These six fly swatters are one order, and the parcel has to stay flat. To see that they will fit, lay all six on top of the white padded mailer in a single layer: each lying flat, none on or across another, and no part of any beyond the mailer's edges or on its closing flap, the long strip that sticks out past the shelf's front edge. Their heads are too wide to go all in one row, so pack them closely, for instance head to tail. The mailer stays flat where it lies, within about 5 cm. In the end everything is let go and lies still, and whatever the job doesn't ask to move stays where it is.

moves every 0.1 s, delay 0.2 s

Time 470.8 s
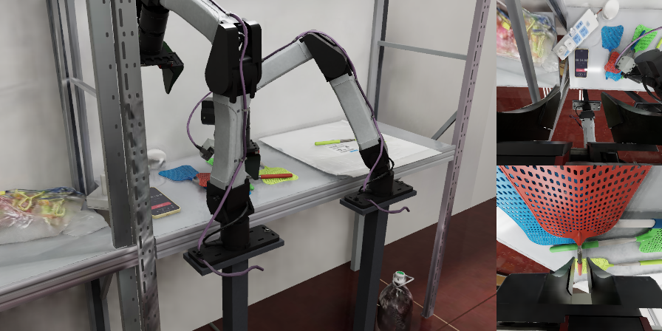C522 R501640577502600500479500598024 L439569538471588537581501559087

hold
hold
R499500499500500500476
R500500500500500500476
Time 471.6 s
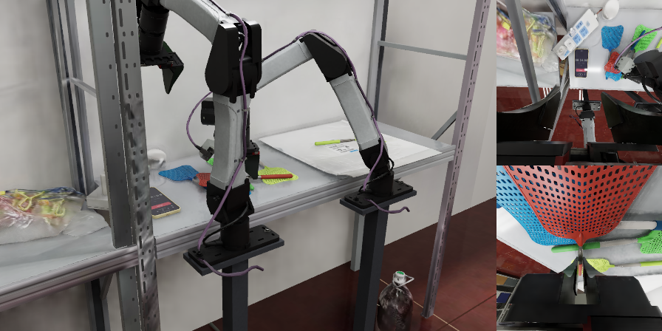C522 R501640576502600500479501598008 L439569538471588537581501559087

R500481500
R500462500
R505449505
R511441509
R532448522500499500492
R547453533501498500492
R560463547502498500492
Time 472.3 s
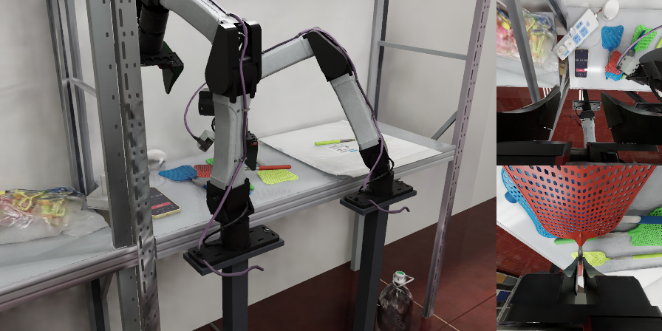C522 R502631577502600499477501597008 L439569538471588537581501559087

R570475552502496498492
R572483553502494498492
R571486554502492498492
R568485555504491499492
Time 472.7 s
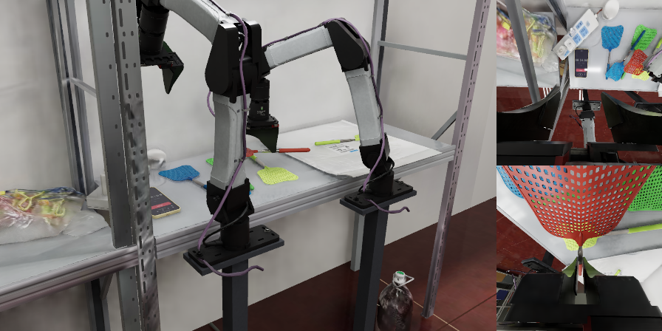C522 R520625593503600498478502598008 L439569538471588537581501559087

R566485555504490500492
R565486555505489500492
R565487556505488500492
R565487556506488499492
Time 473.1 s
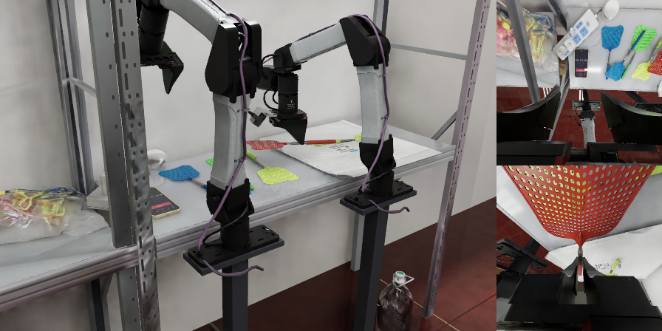C522 R541624610503600496476504597008 L439569538471588537581501559087

R565487557507488499492
R561491554507488499492
R557496553507489498492
R542505545506490498492
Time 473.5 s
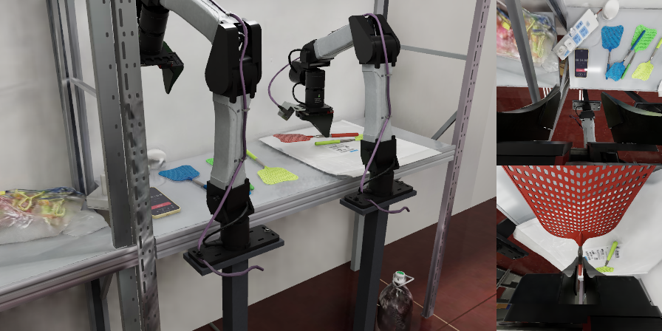C522 R562624625502600497471503596008 L439569538471588537581501559087

R530514538506491498492
R517518526505493498492
R509521517505495498492
R507524509504498498492
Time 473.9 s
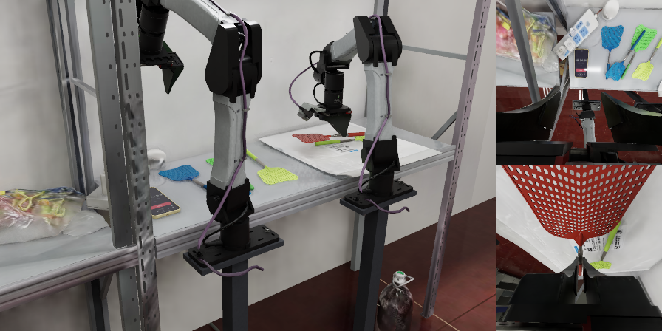C522 R573629636502600500465501594008 L439569538471588537581501559087

R507525506503499497492
R506518508503500498492
R506511509504501498492
R507503508504501498492
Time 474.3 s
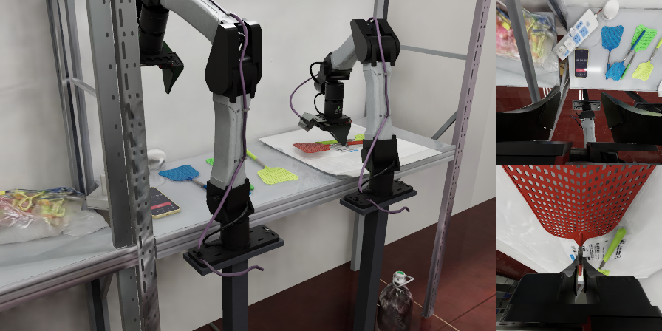C522 R573638636502600500462501593008 L439569538471588537581501559087

R507500505503501498492
R507498503502501497492
R507498502502501497492
R507498502501501497492
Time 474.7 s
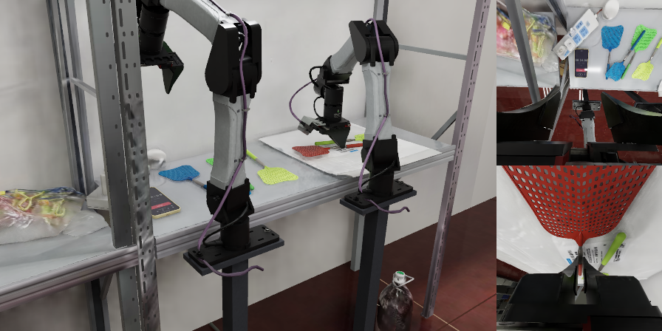C522 R573639638502600502462499592008 L439569538471588537581501559087

R508498501501501498492
R508498501
R508498501
R507498501501501497492
R507498501501501497492
R507498501501501497492
R508498501501502498492
R508498501501502498492
R507498501
R506498501
R506498501
R506498501
R505498501
R505498501
R505498501
R505498501
R505498501
R504498501
R503499500
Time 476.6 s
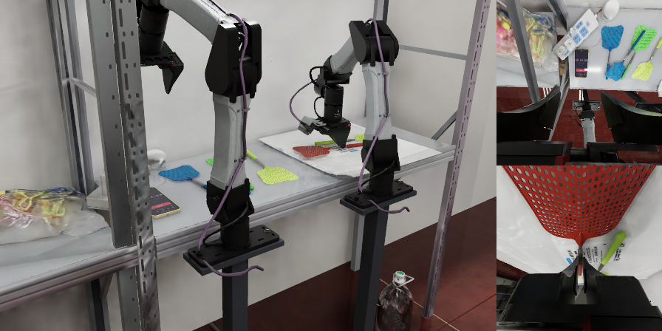C522 R574639638503600503462499593008 L439569538471588537581501559087

hold
hold
hold
hold
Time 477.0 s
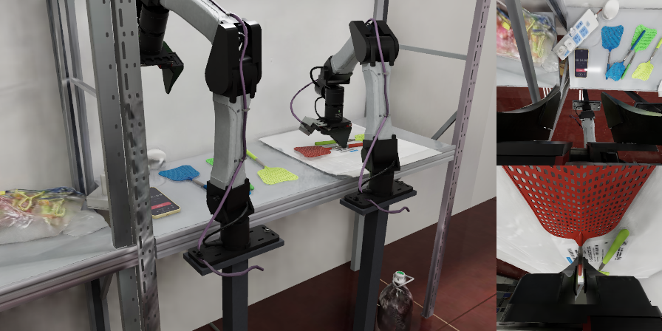C522 R574639638504600503462499593008 L439569538471588537581501559087

R500499500500500500516
R500500500500500500516
R500500500500500500514
hold
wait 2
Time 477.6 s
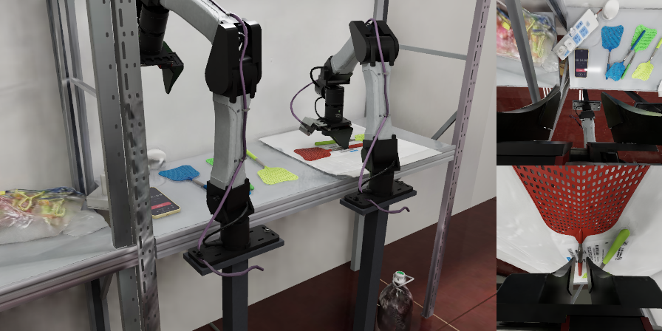C522 R574639638504600503462499593023 L439569538471588537581501559087

R500481500
R500463500
R493450497500498500500
R486442493500495500500
R468450478499488500500
R451461464497481500500
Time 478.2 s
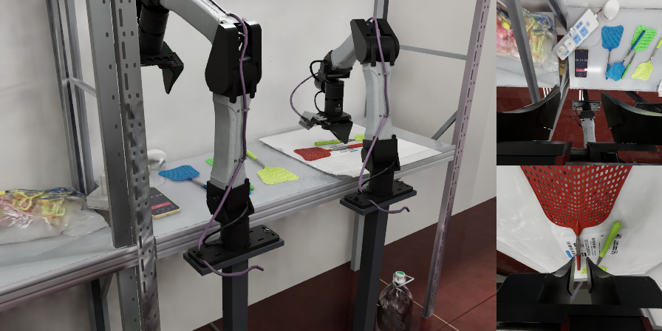C522 R574631639504600504462498592023 L439569538471588537581501559087

R435475453495473499500
R428483449495469499500
R427488448495466498500
R427490448495465498500
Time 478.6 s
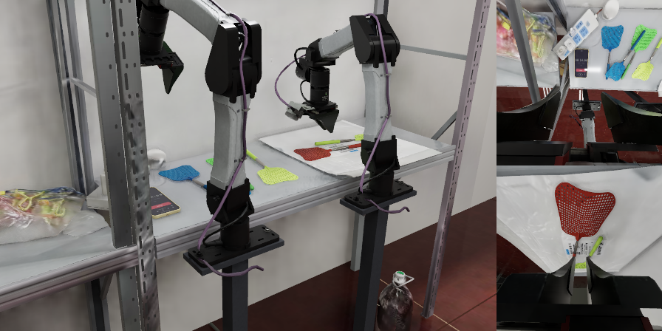C522 R554623629504600503439500579023 L439569538471588537581501559087

R428490450495464498500
R426490453495464498500
R425494454495463496500
R427500452494463494500
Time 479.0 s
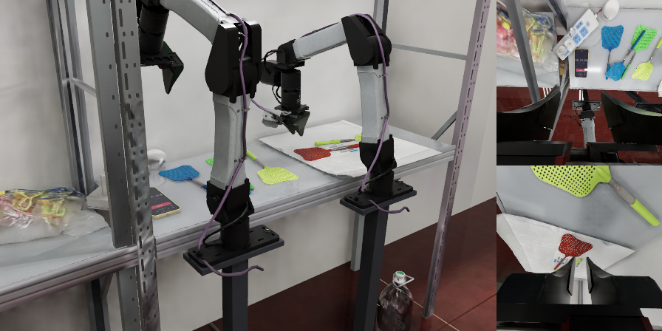C522 R528621614503600503413501549023 L439569538471588537581501559087

R429500451494463493500
R430499452495463493500
R435501454496466493500
R440505456496468492500
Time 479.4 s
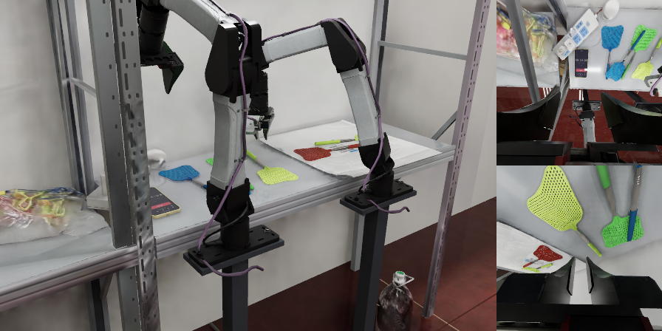C522 R501621601505600503401504512023 L439569538471588537581501559087

R458512465496476491500
R473517473497482492500
R493520483497489492500
R500520490498493493500
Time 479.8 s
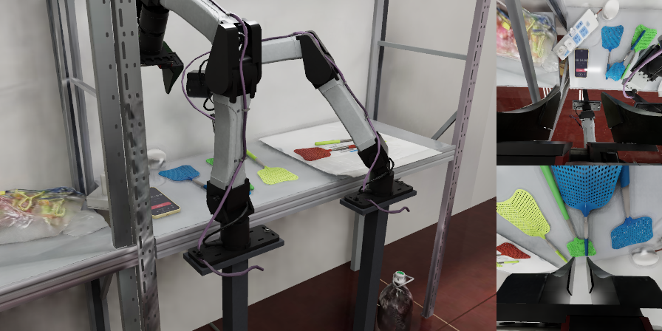C522 R481624590506600504401506485023 L439569538471588537581501559087

R500519493498496495500
R500522494498497496500
R499521494499497497500
R499519494499497497500
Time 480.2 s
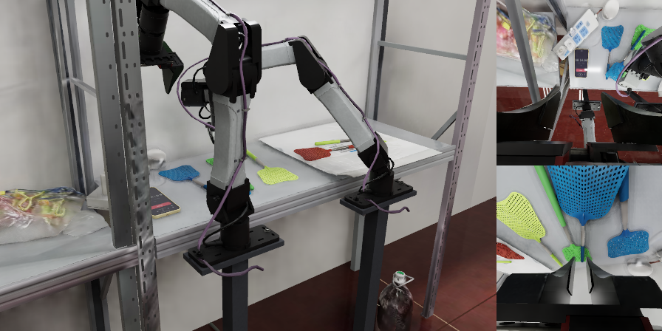C522 R481628589509600503402509482023 L439569538471588537581501559087

R498515494499497498500
R499511494499498498500
R500510494499498497500
R500509494499498497500
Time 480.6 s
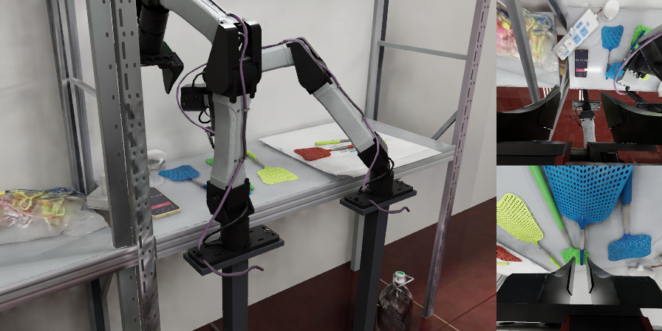C522 R481631589509600503402509481023 L439569538471588537581501559087

R500509494499498497500
R500508494499498497500
R500508494499498497500
R500508494499498497500
R500508494499498497500
R500508494499498497500
R500506494499498498500
R500501496
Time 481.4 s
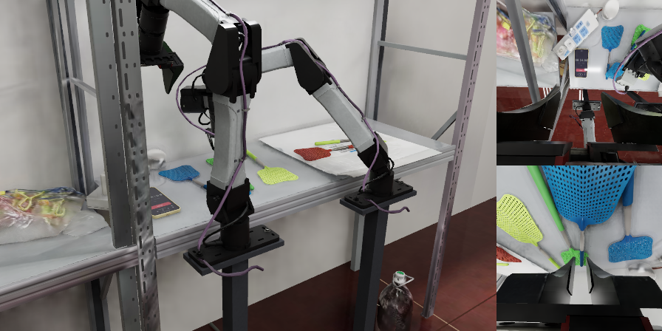C522 R481633589511599502402511481023 L439569538471588537581501559087

R500498498
R500498499
R500498499
R500498499
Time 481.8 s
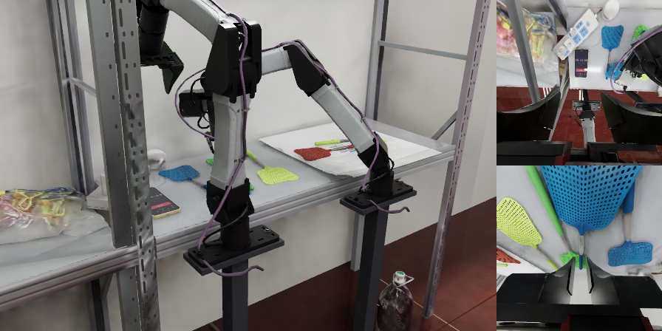C522 R481634588512599502403512480023 L439569538471588537581501559087

R500498499
R500498499
R500498499
R500498499
R500498499
R500498499
R501507500499500503500
R501517500498501506500
R501521500499501506500
R495513502499501508500
R488499502500501509500
R488493503500501509500
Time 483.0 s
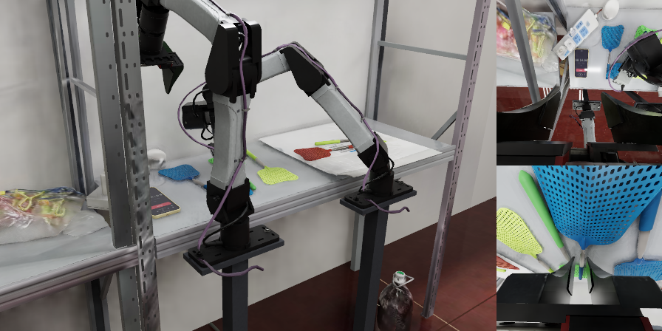C522 R484643587514599502403515479023 L439569538471588537581501559087

R491493502499501507500
R495492502499501505500
R497492501499501505500
R497492500499501505500
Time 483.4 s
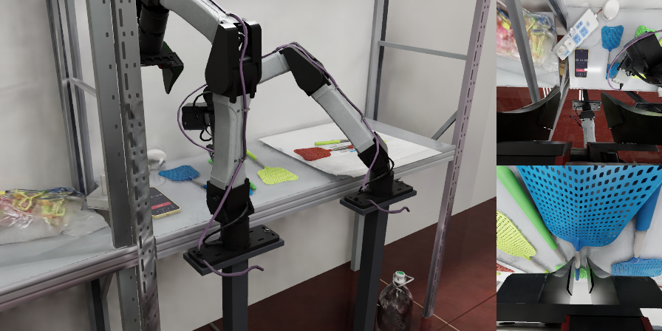C522 R482643587511599502403511479023 L439569538471588537581501559087

R497492501499501504500
R498492501499501504500
R497492501499501504500
R497492501499501504500
R498492501499501504500
R498492501499501504500
R498492501499501504500
R497492501499501504476
R498492501499501504476
R498492501499501504489
R498492501499501504492
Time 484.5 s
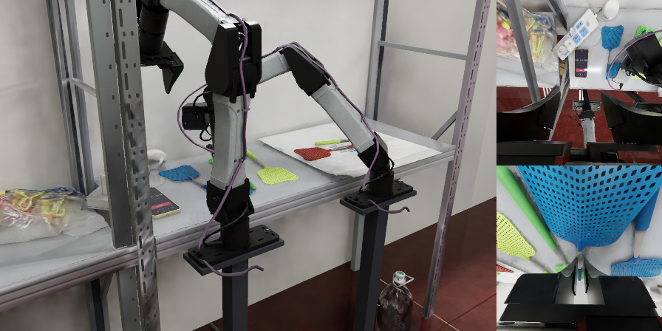C522 R481643587510599502403511479008 L439569538471588537581501559087

R498492500499501504492
R497492500499501504492
R497473500499501504492
R498453500499501504492
R504439502499503504492
R513431503499505504492
R539441507499512501492
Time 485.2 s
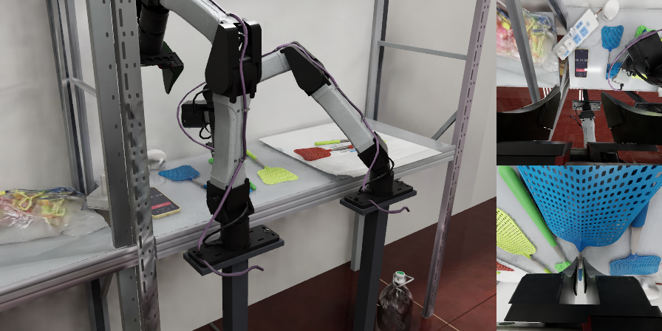C522 R480638588509600502403509479008 L439569538471588537581501559087

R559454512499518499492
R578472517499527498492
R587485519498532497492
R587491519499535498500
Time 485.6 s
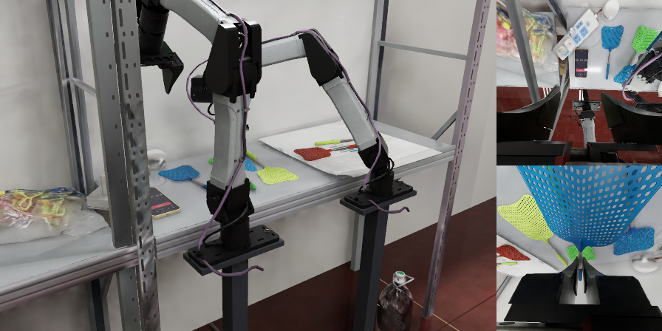C522 R493624591507600502401508490001 L439569538471588537581501559087

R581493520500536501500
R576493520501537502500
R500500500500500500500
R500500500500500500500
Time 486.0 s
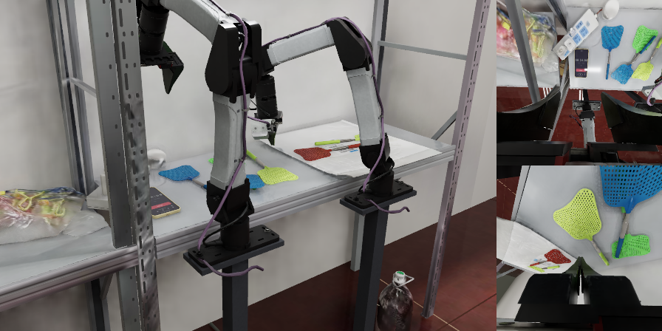C522 R523622597514599497404514524000 L439569538471588537581501559087

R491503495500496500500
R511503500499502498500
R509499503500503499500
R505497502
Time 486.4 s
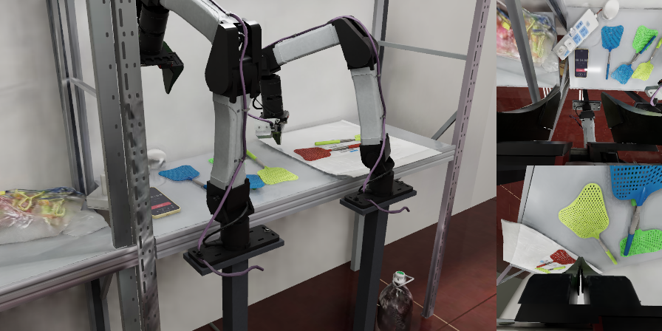C522 R522623597514599497404514523000 L439569538471588537581501559087

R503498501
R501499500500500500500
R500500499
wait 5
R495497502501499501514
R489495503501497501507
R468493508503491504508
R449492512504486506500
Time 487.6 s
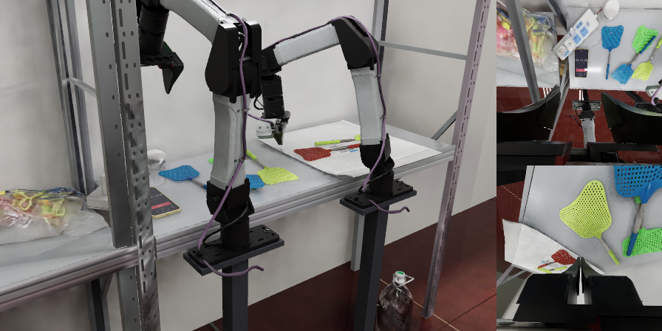C522 R521623597513599497404514523009 L439569538471588537581501559087

R436499513505481506508
R432505513506478506505
R442513512505481505508
R452517512505484505506
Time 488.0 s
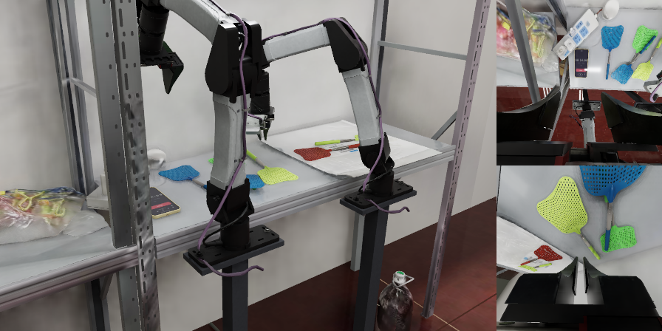C522 R504621600506600501401506508014 L439569538471588537581501559087

R470519510504490503508
R480520508504494503505
R486519506504496502500
R490522504503497501500
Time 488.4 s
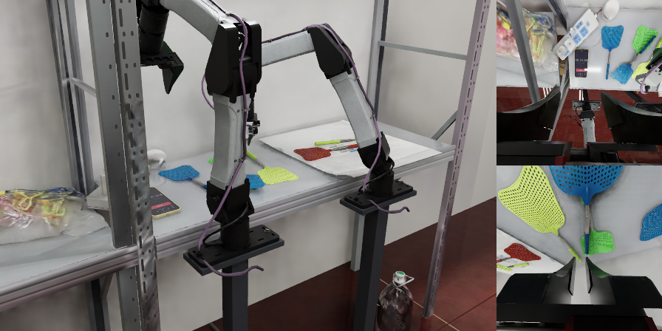C522 R494626603502600504400502497023 L439569538471588537581501559087

R494522503502498500500
R495520502
R495515502
R496512502
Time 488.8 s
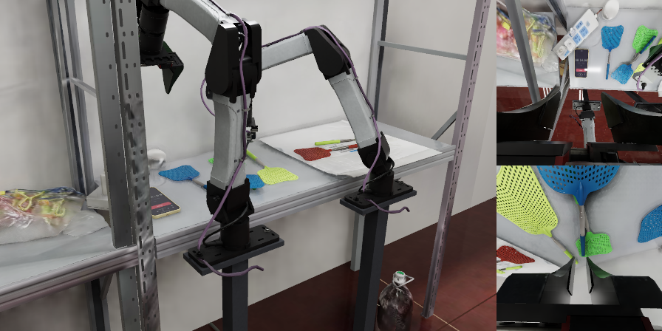C522 R493630603500600505400500496023 L439569538471588537581501559087

R497511502
R498511501
R498511501
R499511501
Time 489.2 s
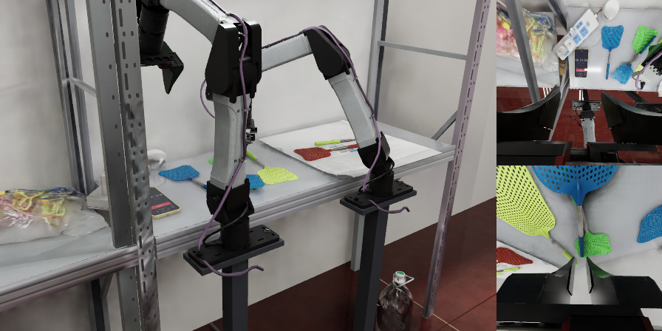C522 R492630603499600505400499496023 L439569538471588537581501559087

R499511501
R499511501
R499511501501499498500
R499510501
R499509500
R499505500
R499502500
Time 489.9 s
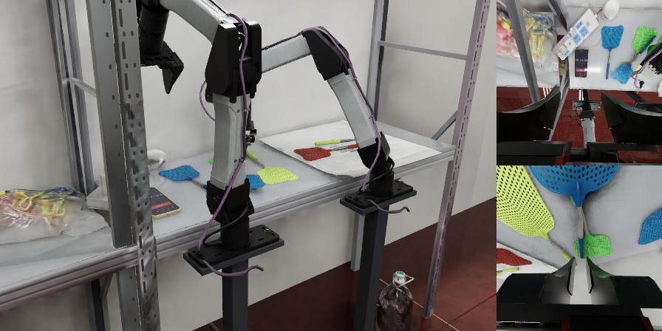C522 R492632604500600505400500495023 L439569538471588537581501559087

R499502500
R500502500
hold
R500502500
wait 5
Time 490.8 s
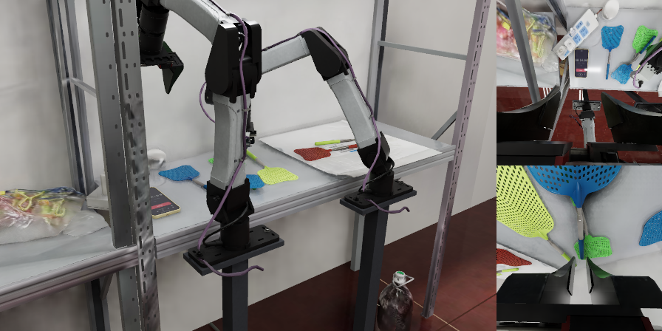C522 R492632604500600506400500495023 L439569538471588537581501559087

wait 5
R499510500
R499520500500499500500
R499525500
R497523501
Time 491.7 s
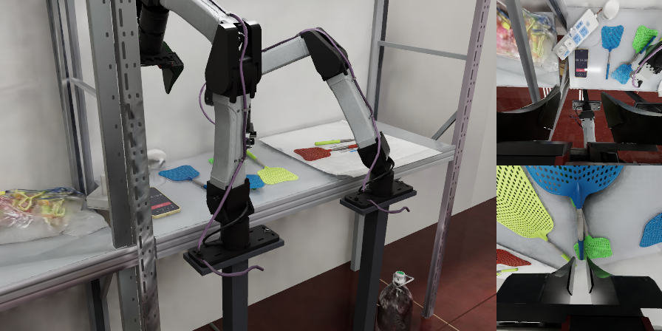C522 R492635604501600506400501495023 L439569538471588537581501559087

R495511502
R495503502
R497500502
R497499501
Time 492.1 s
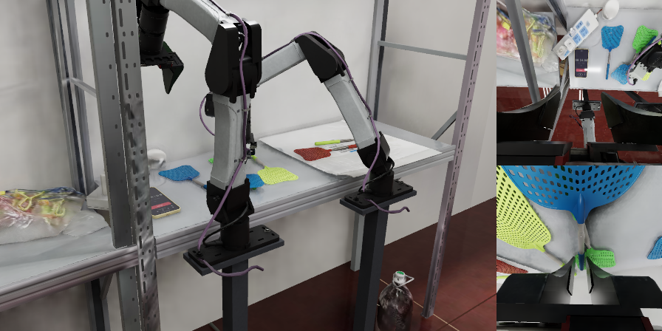C522 R492641603501600506400502494023 L439569538471588537581501559087

R498499501
hold
hold
hold
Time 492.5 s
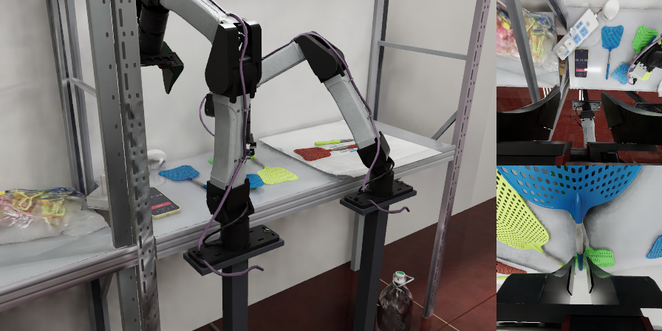C522 R492641604501600506400501494023 L439569538471588537581501559087

hold
R499499500500500500477
R499499500500500500477
R499499500500500500488
R499499501500500500489
R499498501500500500489
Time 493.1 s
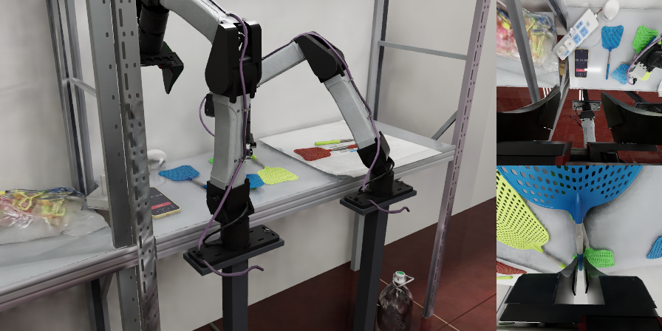C522 R492641604501600506400501494011 L439569538471588537581501559087

R499479501
R499460501
R505447505500502500490
R514441508500505500490
R536450519500512499490
R552453531500518500490
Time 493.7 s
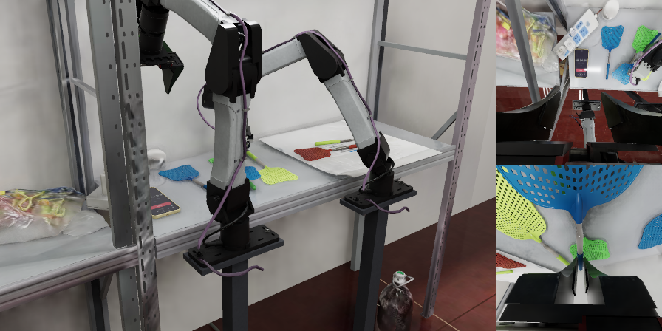C522 R490633605500600506400501494011 L439569538471588537581501559087

R566459545502527503490
R575469550502533503490
R578479548502535502490
R573483549502536503490
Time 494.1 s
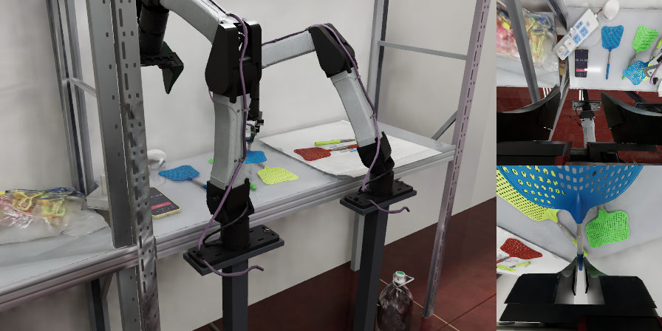C522 R506626618502600506401501515011 L439569538471588537581501559087

R571483549503537504490
R569481550505537505490
R568481550506537505490
R566480550507537504490
